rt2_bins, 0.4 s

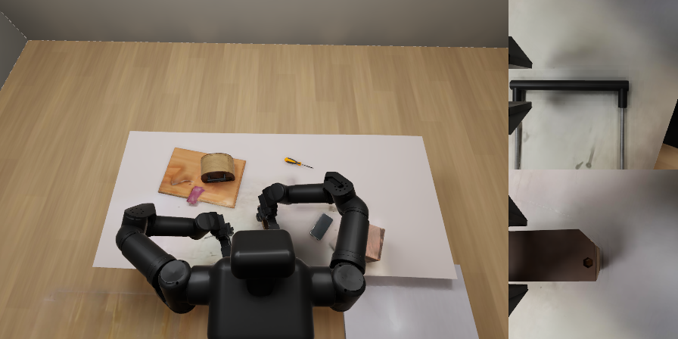R 308 -32 97, -2 0 -100, -30 95 0, 58. L 227 169 60, 1 -4 -100, -30 95 -4, 34. Camera 6 3 1375, 40 2 -92, 1 -100 -2

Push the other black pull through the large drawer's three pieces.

0 128 128 128 128 128 128 110 128 128 123 128 128 128 176
